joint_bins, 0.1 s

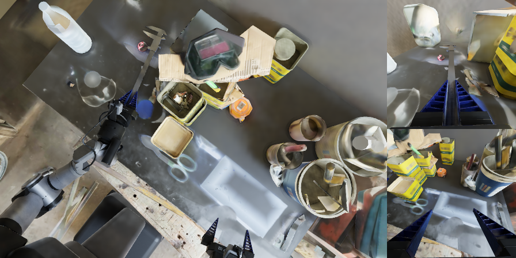R joints -19 -47 -28 -131 -60 91 -82, 441 -319 228, 79 22 -57, 27 -96 0, 103. L joints -25 19 -13 -90 -33 44 33, 606 274 64, 94 24 -25, 25 -97 0, 20. Camera 560 -61 1133, 7 5 -100, 60 -80 1

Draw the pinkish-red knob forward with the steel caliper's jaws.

128 128 128 128 128 128 128 255 128 128 128 128 128 128 128 0
